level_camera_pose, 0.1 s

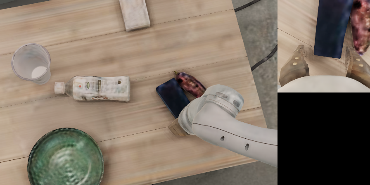R 132 1219 240, -16 97 18, 75 0 66, 91. Camera 1242, 0 97 25, 100 0 0
R533805310484597518575500566091

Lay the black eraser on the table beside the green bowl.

R530805311484597518575500567092
